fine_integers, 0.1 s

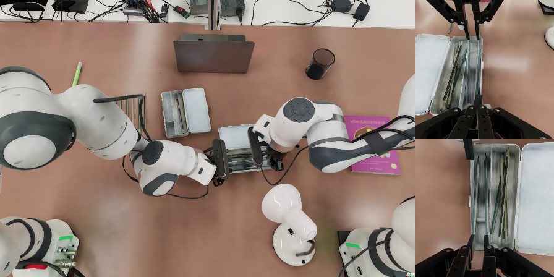R 290 -209 63, -1 -1 -100, 98 18 -1, 18. L 252 -65 39, 9 -66 -75, -99 -13 -1, 0. Camera -23 14 965, 39 0 -92, 3 -100 1
28990,-20949,6272,-20141,-24069,246,1807,25177,-6468,3946,19291,-16943,7405,0

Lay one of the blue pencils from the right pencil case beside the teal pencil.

30121,-20110,5299,-20173,-24093,0,1774,24898,-6165,3258,19349,-16981,7169,31
